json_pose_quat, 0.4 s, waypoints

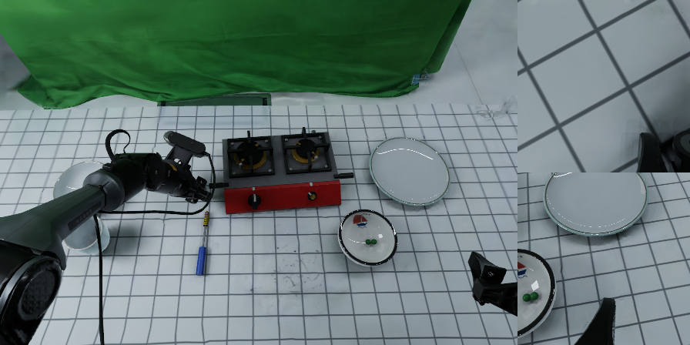R 211 -338 189, 74 -12 -66, -16 -99 0, 74. L 423 168 18, 34 -19 -92, -47 -88 1, 41. Camera 89 18 676, 49 1 -87, 1 -100 0
{"right": {"position": [0.211, -0.338, 0.189], "rotation": [0.033, 0.909, -0.072, 0.408], "gripper": 0.074}, "left": {"position": [0.423, 0.168, 0.018], "rotation": [0.053, 0.951, -0.238, 0.193], "gripper": 0.041}}

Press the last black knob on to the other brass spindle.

{"right": {"gripper": 0.075}, "left": {"position": [0.424, 0.164, 0.020], "rotation": [0.053, 0.948, -0.244, 0.197]}}
